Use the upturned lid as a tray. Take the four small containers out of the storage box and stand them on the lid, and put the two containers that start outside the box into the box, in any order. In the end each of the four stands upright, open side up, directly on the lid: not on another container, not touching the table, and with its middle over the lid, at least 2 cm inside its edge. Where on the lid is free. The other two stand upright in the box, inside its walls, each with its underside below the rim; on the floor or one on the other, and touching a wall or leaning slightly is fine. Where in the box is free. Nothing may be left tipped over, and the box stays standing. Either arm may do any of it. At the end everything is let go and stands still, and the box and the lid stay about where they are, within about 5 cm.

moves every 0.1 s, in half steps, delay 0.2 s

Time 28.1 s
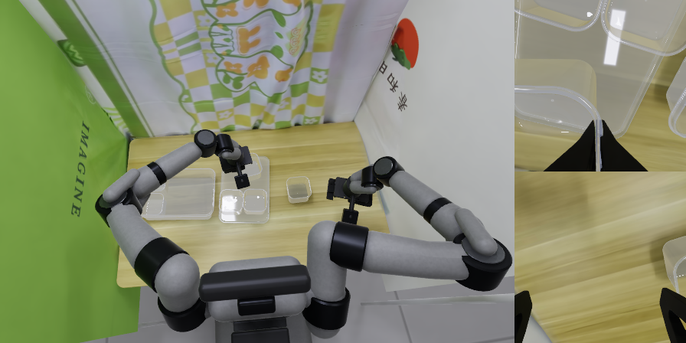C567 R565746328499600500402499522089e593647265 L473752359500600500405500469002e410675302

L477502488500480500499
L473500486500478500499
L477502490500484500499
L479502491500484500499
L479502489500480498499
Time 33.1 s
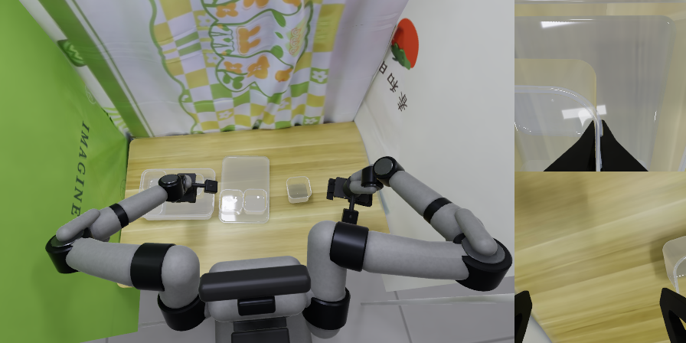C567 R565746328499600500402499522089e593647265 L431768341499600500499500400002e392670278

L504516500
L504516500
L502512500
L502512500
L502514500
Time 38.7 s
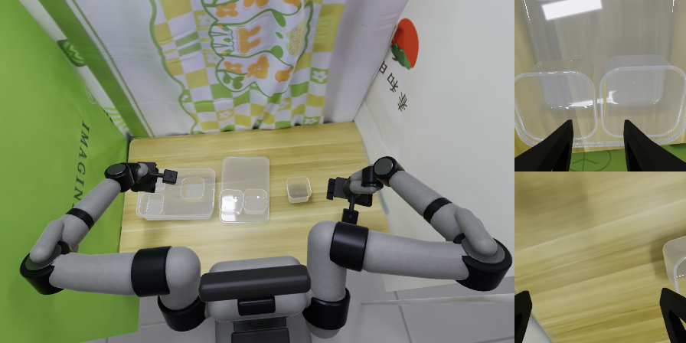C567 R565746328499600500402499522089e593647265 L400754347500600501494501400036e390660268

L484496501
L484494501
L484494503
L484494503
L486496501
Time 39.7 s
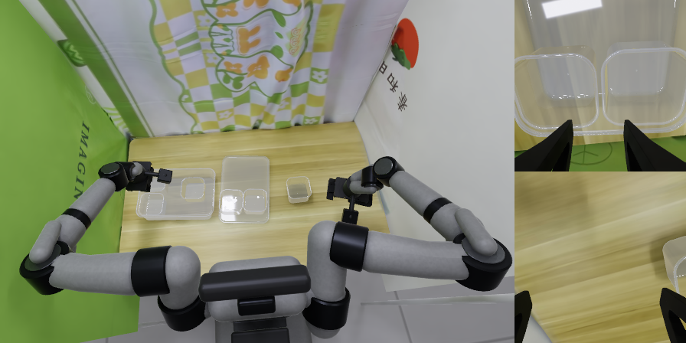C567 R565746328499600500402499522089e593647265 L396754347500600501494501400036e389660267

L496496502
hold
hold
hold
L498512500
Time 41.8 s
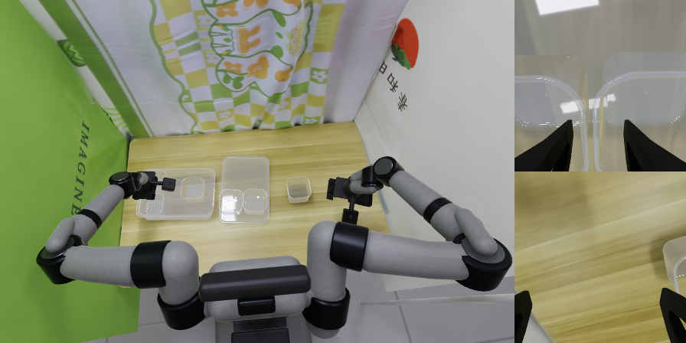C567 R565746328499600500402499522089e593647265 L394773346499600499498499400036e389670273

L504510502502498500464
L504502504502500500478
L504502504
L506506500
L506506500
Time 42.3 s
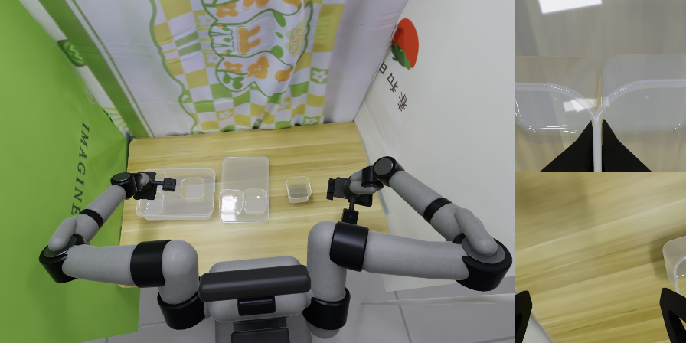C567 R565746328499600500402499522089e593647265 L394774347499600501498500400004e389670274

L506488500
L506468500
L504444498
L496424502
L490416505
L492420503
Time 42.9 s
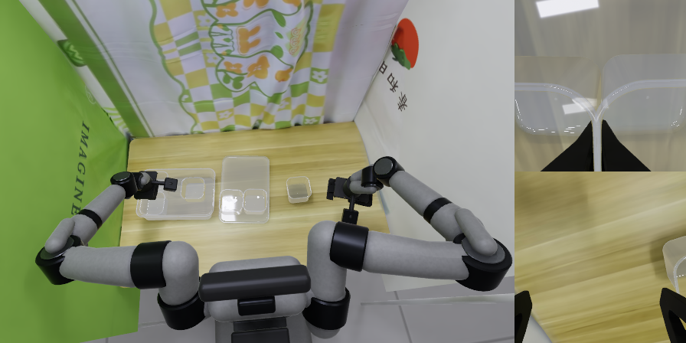C567 R565746328499600500402499522089e593647265 L395767346500600500497500400003e389667272

L496430502
L496436502
L498460502
L498478504
L502492502
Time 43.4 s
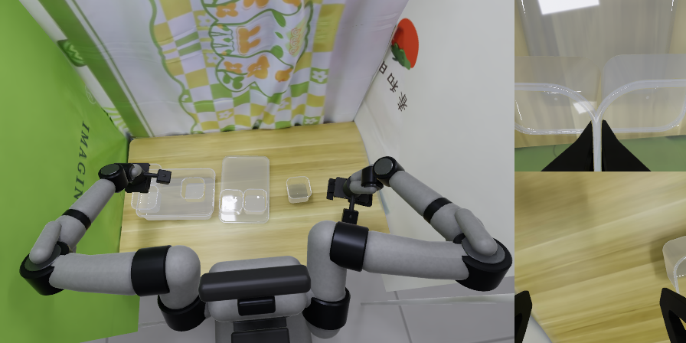C567 R565746328499600500402499522089e593647265 L394753346499600500498500400003e389660267

L502494502
L502494500
L502494500
L500496502
L500496502
hold
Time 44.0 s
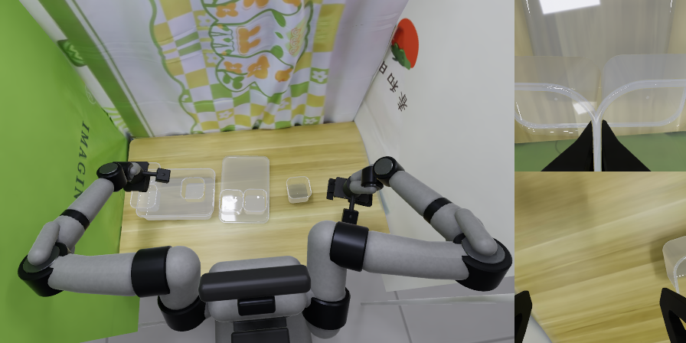C567 R565746328499600500402499522089e593647265 L394753346499600500498500400003e389659267

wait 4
L512500503500506500497
L524500506500512500497
L532500508500516500497
L528502508500514500497
L528502506500514500497
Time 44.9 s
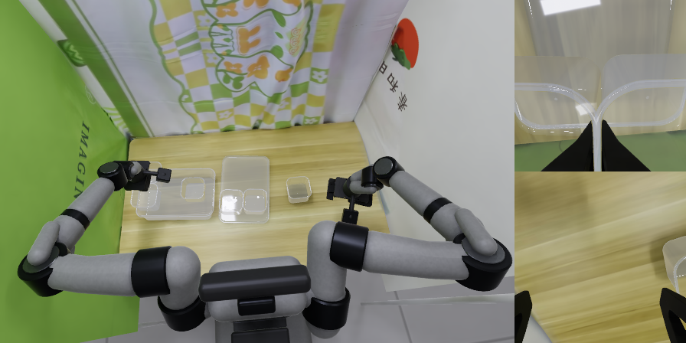C567 R565746328499600500402499522089e593647265 L398752347499600500492500400003e389659267

L528502506500516500497
L534502506500518500497
L536504508500518500497
L532504506500516500497
L532502506498516500497
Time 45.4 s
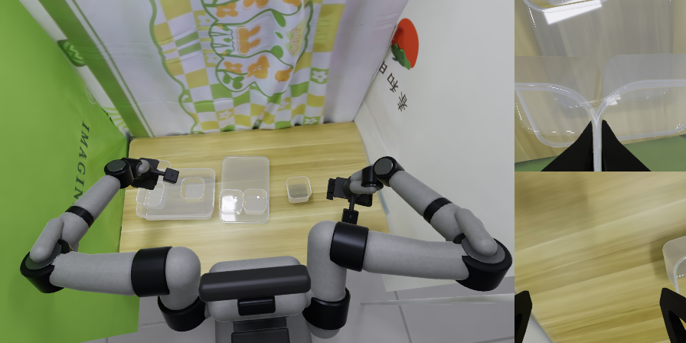C567 R565746328499600500402499522089e593647265 L403752349499600501481500402003e390660269

L532502506498516500497
L534502508500518500497
L534502508502518500497
L532502506500516500497
L532502506500516500497
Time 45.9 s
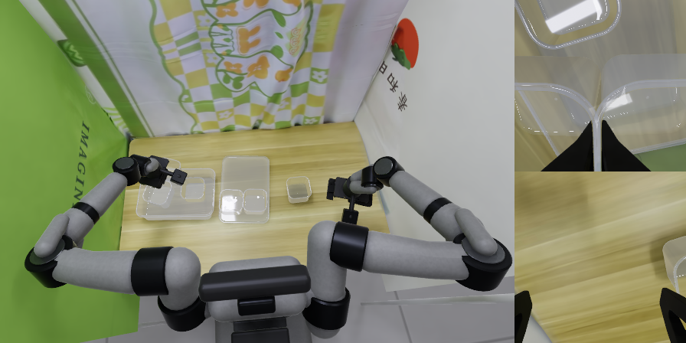C567 R565746328499600500402499522089e593647265 L410752350499600500469500405003e390661271

L532502506500516500497
L534502508500518500497
L536502508500518500497
L532502506500516500497
L530502506500514500497
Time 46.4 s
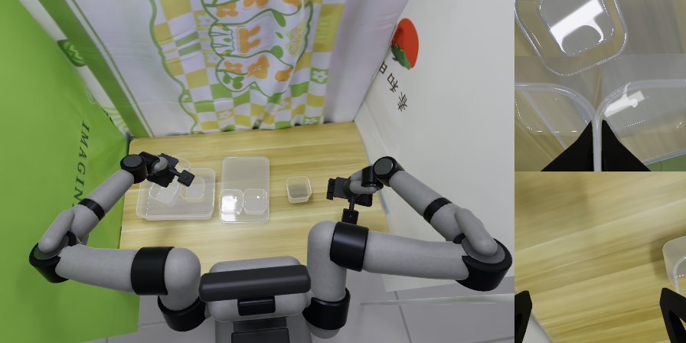C567 R565746328499600500402499522089e593647265 L418752352500600500456500410003e391663274

L532500508500516500497
L536500508500518500497
L533500510502518500497
L527500510502516500497
L529498510502514500497
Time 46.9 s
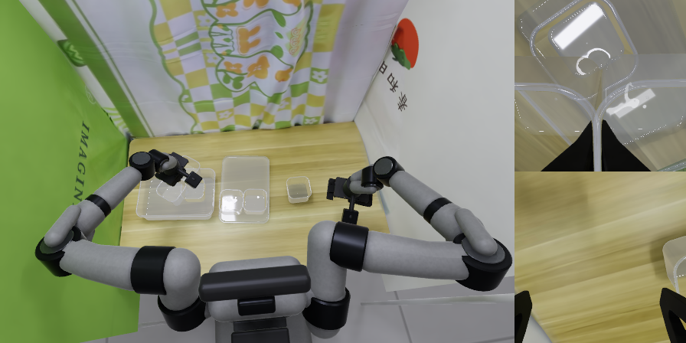C567 R565746328499600500402499522089e593647265 L424752353500600499446499416003e392664277

L531498512500516500497
L533498512500518500497
L533500512502518500497
L525502510502514500497
L525500510500514500497
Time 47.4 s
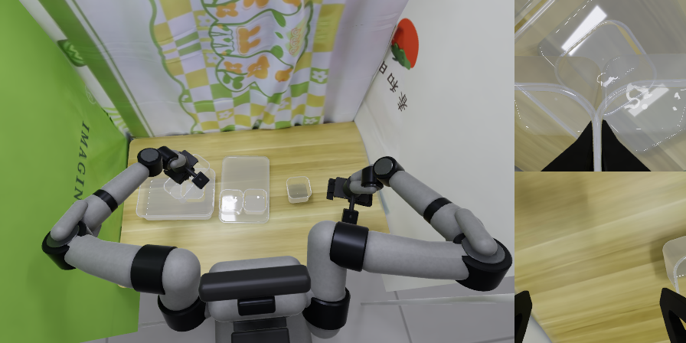C567 R565746328499600500402499522089e593647265 L432752354500600500435500424003e393666280

L527500510500514500497
L531500510502516500497
L531500510500518500497
L527500510500514500497
L527500512502514500497
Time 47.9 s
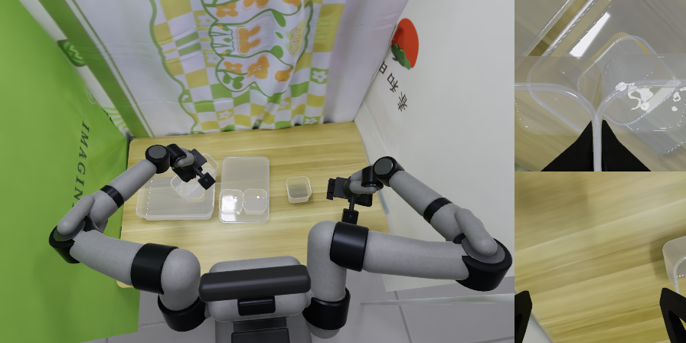C567 R565746328499600500402499522089e593647265 L438752355500600499426499433003e395668284

L530502508502516500497
L531502510500516500497
L531502510500516500497
L527502510500514500497
L528502508500514500497
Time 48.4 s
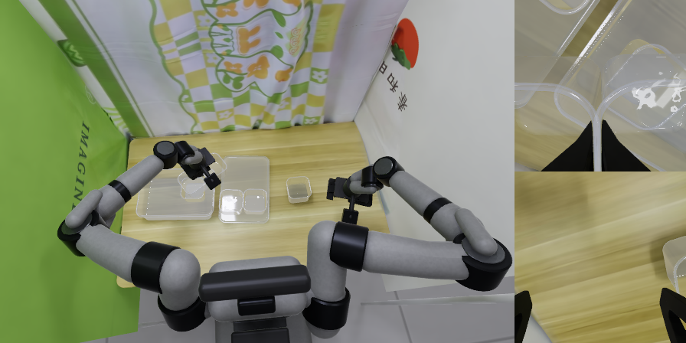C567 R565746328499600500402499522089e593647265 L445752358500600500419500442003e397670288

L527500510502516500497
L531502510502516500497
L534502508500516500497
L530502508500514500497
L530502508500514500497
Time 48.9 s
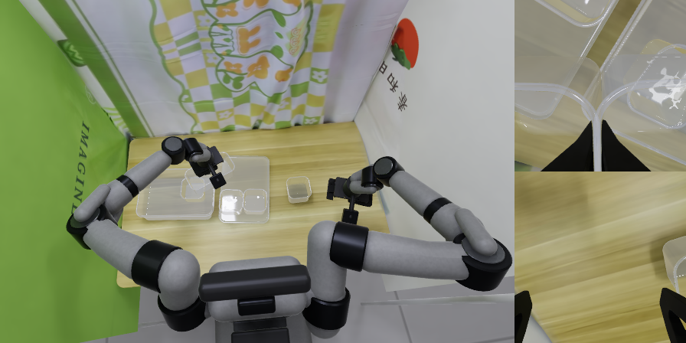C567 R565746328499600500402499522089e593647265 L452752359500600500412500453003e400672292

L527502510500516500497
L531500510500516500497
L533500510502516500497
L530502508502514500497
L528502508500514500497
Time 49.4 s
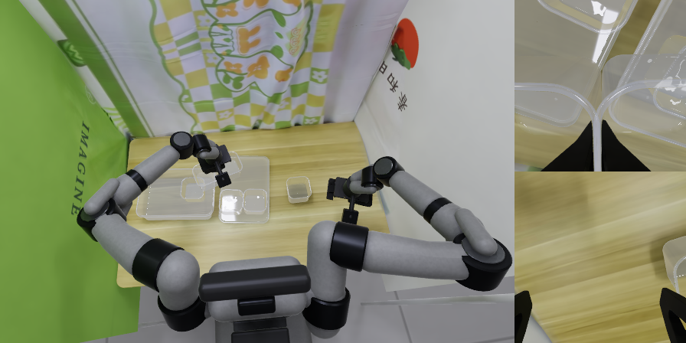C567 R565746328499600500402499522089e593647265 L458752361500600500407500464003e403674297

L528502508500516500497
L534502508500516500497
L536502508500516498497
L530500508500514500497
L528502508500514500497
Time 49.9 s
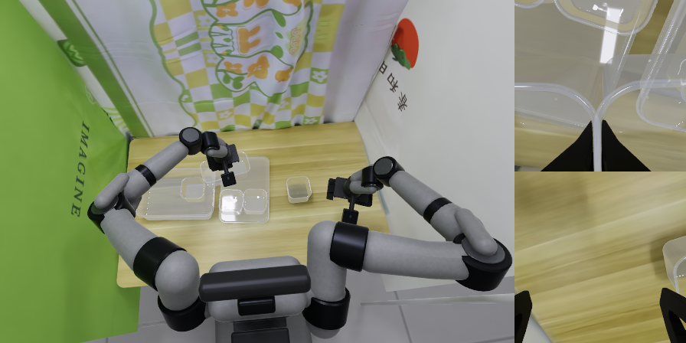C567 R565746328499600500402499522089e593647265 L465751362500600500403500476003e408676301

L530504508500516500497
L533504510502516498497
L534506508500516500497
L530506506500514500497
L530510506500514500497
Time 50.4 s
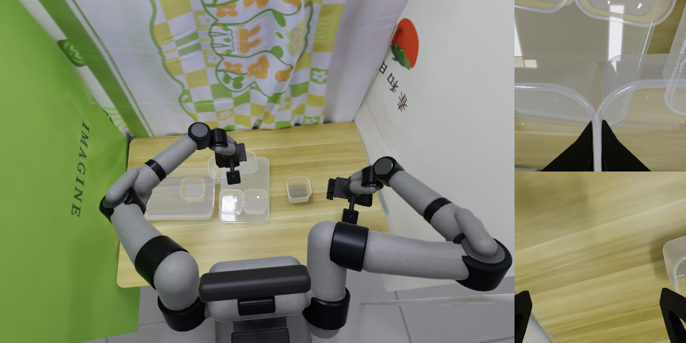C567 R565746328499600500402499522089e593647265 L472752364500600500401500489003e413679305

L528516506500514498497
L530520504500514498497
L532520504500514498497
L526512504500508498497
L516518501
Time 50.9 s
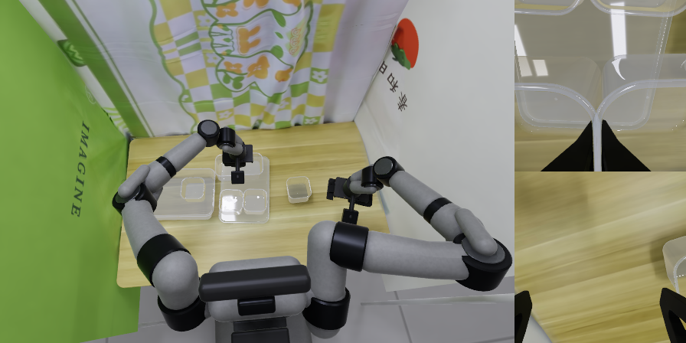C567 R565746328499600500402499522089e593647265 L477755365499600500400499500003e418682308

L508526501500502498497
L506534500e514514505
L508528499
L506526498
L508526499
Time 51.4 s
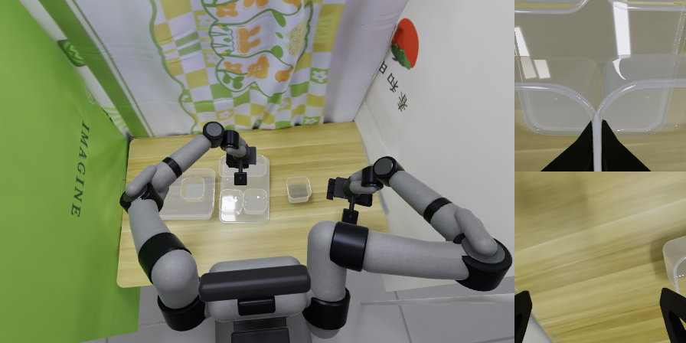C567 R565746328499600500402499522089e593647265 L479760366500600500400500502003e420685310

L504530496
L506528496
L504522498
L506520496
L506520496
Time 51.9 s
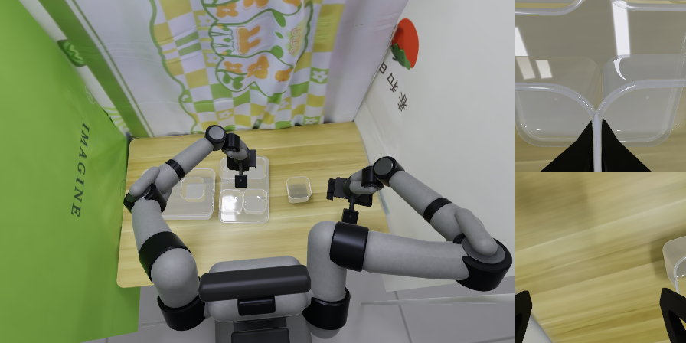C567 R565746328499600500402499522089e593647265 L479765366499600501400499502003e421687310

L506520498
L506518498
L504516498
L506514498
L504512498
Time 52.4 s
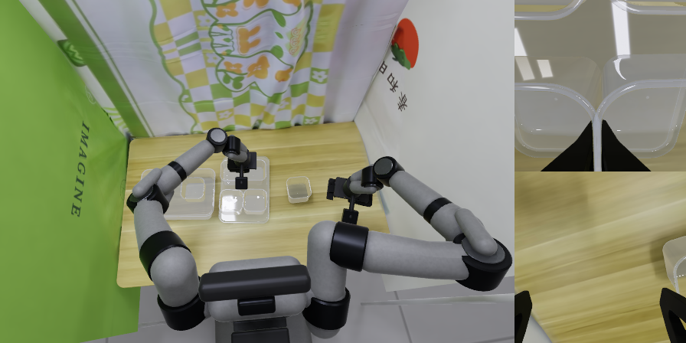C567 R565746328499600500402499522089e593647265 L479769366499600501400499502003e422690310

L506512498
L506508500
L506510498
L506510500
L504512500
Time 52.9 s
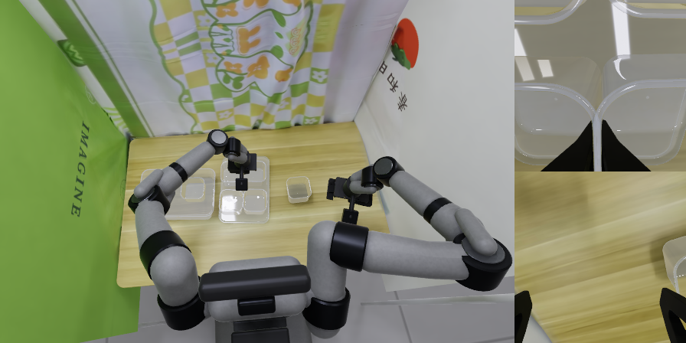C567 R565746328499600500402499522089e593647265 L479771366499600501400499502003e423691310

L504514500
L506514498
L506510498
L506506498
L504506500
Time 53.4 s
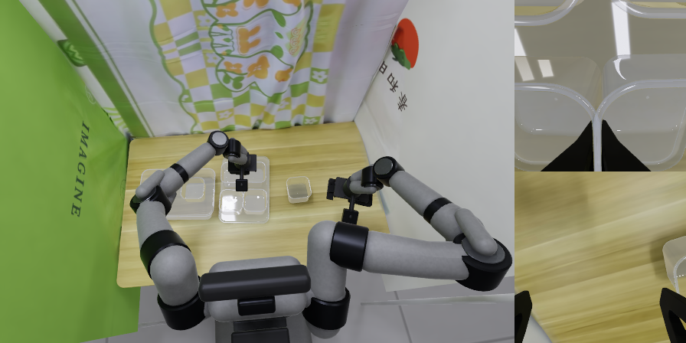C567 R565746328499600500402499522089e593647265 L479773366499600500400499502003e423692310

L506508498498502498533
L506506498498502498533
L506504498500502498526
L504504500500500500506
L504504498
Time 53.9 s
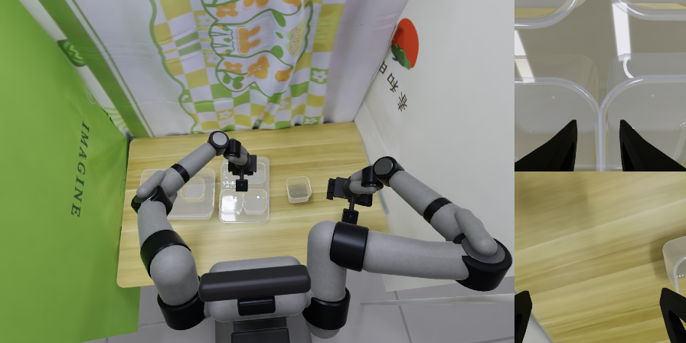C567 R565746328499600500402499522089e593647265 L479774366499600500400499503035e424692310

L504502498
hold
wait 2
L500480500
L500460500
L500438500
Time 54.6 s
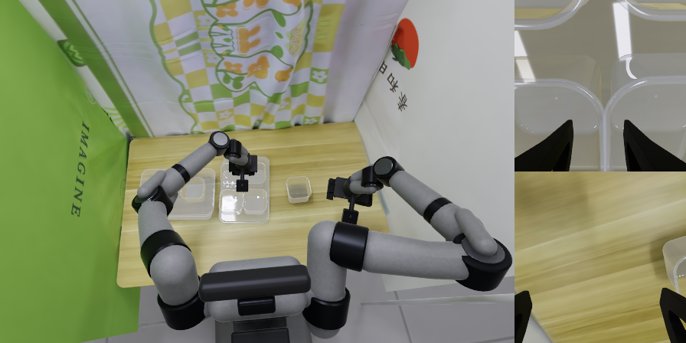C567 R565746328499600500402499522089e593647265 L480774365500600499400500503035e424691310

L494426506
L512434495
L531448486502496502500
L537470482
L529486486
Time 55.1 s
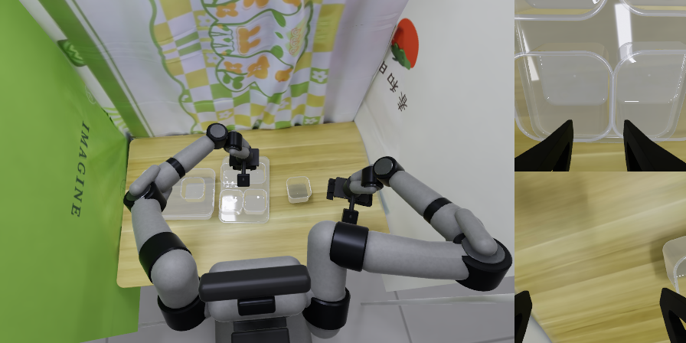C567 R565746328499600500402499522089e593647265 L484759364500600500400500501035e422685310

L523494487500498502500
L527494486
L529492488500498500500
L529494488
L527496486500498500500e512484505
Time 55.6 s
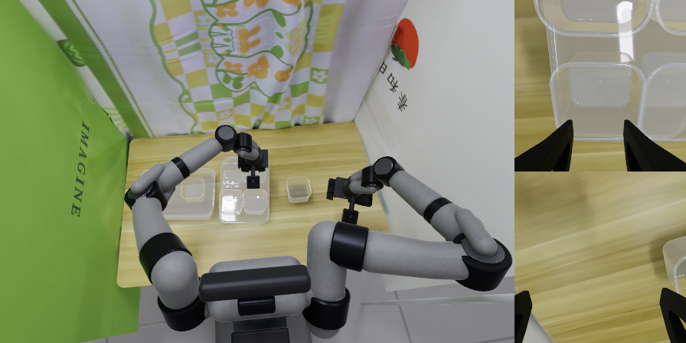C567 R565746328499600500402499522089e593647265 L491757361501600499400501499035e423684311

L527496486e514482505
L531492490502498500500
L529492492
L529496486
L529496484500498502500
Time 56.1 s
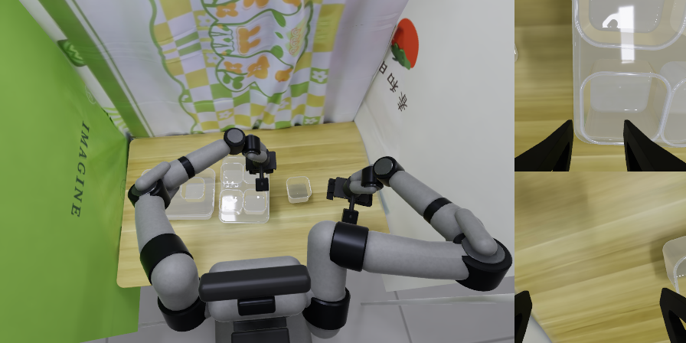C567 R565746328499600500402499522089e593647265 L497756359501600500400501497035e426682312

L529496486
L529496484500498500500e516486505
L527496486e516484505
L527494490
L531494490500498500500
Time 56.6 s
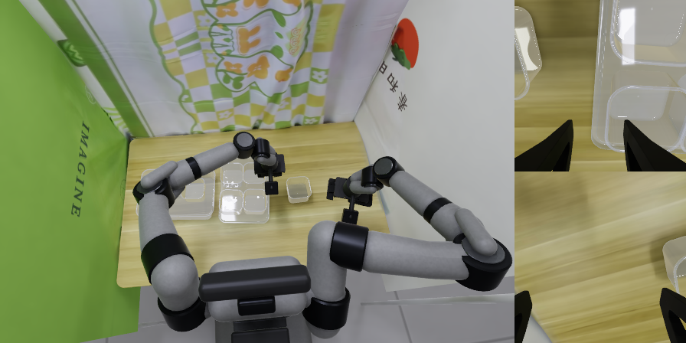C567 R565746328499600500402499522089e593647265 L504756355500600499400500496035e429682313

L529496488
L527498484500498500500
L525498486
L515500489e514484503
L515498491500498502500e516480505
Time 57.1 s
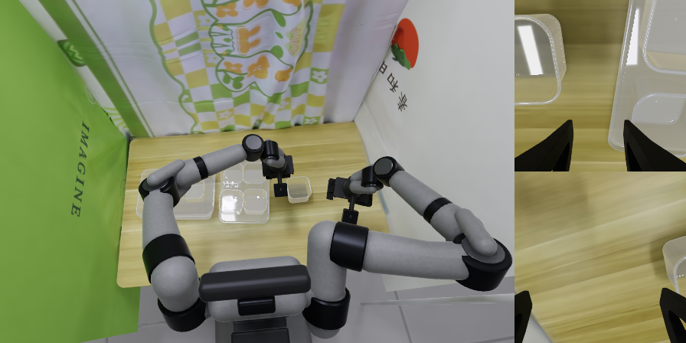C567 R565746328499600500402499522089e593647265 L510755353501600500400501493035e432681314

L514496495
L518494497
L518496493
L515498493
L513500493500498502500
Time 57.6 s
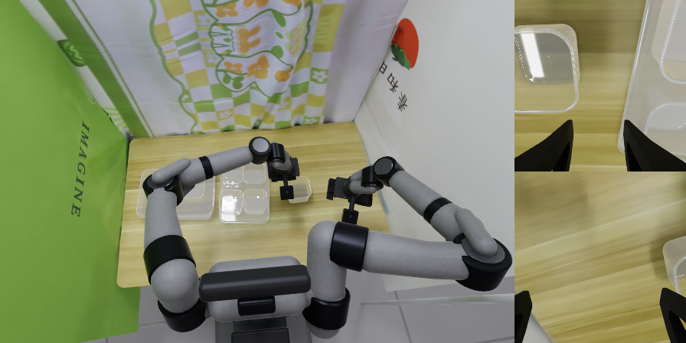C567 R565746328499600500402499522089e593647265 L515754351501600500400501493035e435680315

L509500493
L509500493e510486503
L508502495e510486503
L510498497500498500500
L510496497
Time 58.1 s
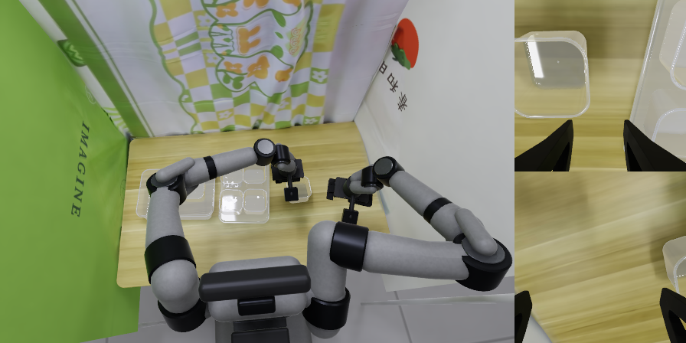C567 R565746328499600500402499522089e593647265 L517754349500600500400500492035e437679316

L508498497
L508498497
L510498495
L510500495
L508500495500498500500
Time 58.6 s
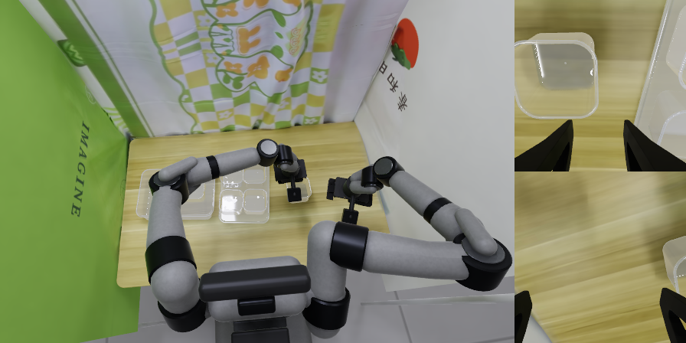C567 R565746328499600500402499522089e593647265 L520754349501600500400501491035e439678316

L506502494e510486501
L506502494e510486501
L506498498
L504496502
hold
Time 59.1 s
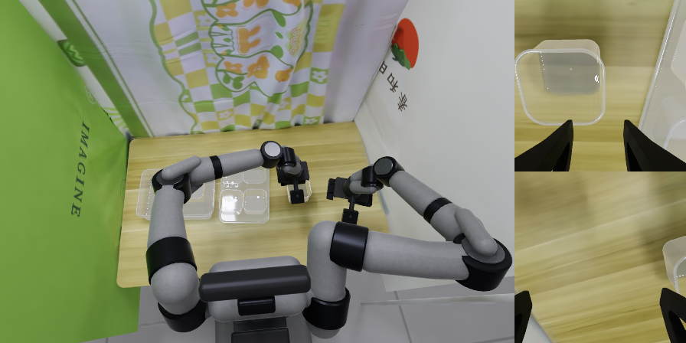C567 R565746328499600500402499522089e593647265 L522754347500600499400500491035e440677316

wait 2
L496510502
L494522502500496500500
L492526501
L492530501
L496532500
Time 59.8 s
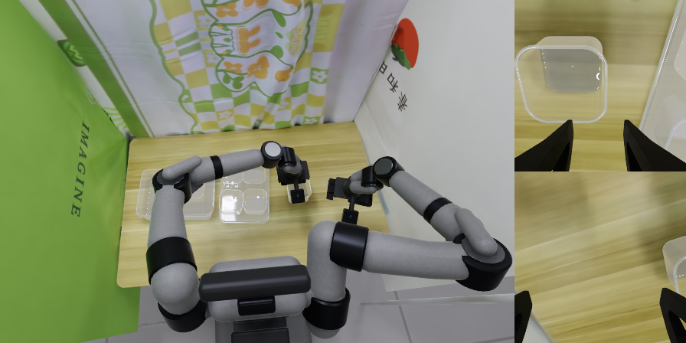C567 R565746328499600500402499522089e593647265 L521756348500600500401500489035e441678316

L496534498
L498534496
L498534496
L500534496
L500534494
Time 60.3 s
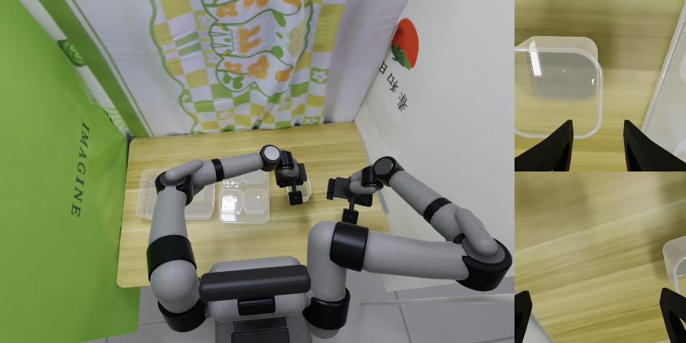C567 R565746328499600500402499522089e593647265 L520763349500600500401500488035e441682316

L500534496
L500534494
L500534494
L500532494
L500528494
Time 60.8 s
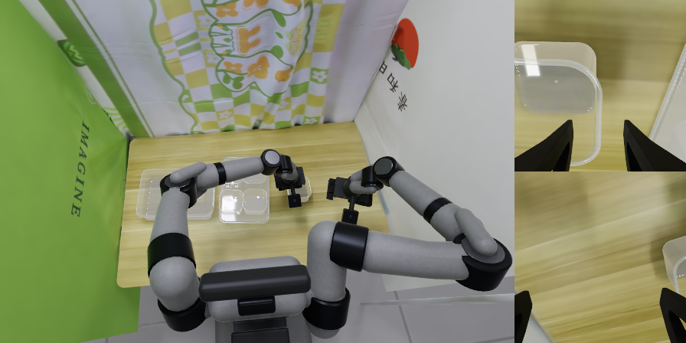C567 R565746328499600500402499522089e593647265 L520771349500600500401500488035e443685316

L500526494
L500516494500502500465
L500510494500502500465
L500504496500502500479
L500504496
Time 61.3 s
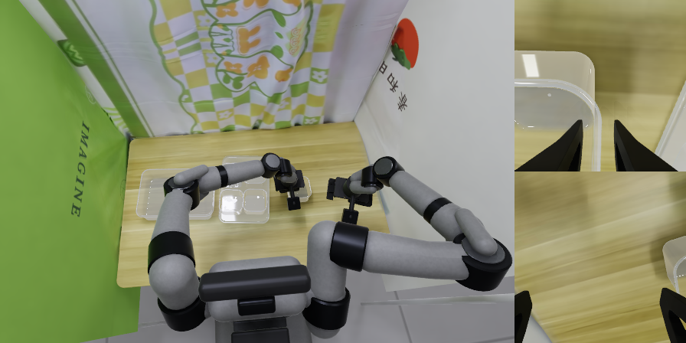C567 R565746328499600500402499522089e593647265 L520775349500600500401500488002e444688316

L500486496
L500468496
L498444496
L496430504
L493424508
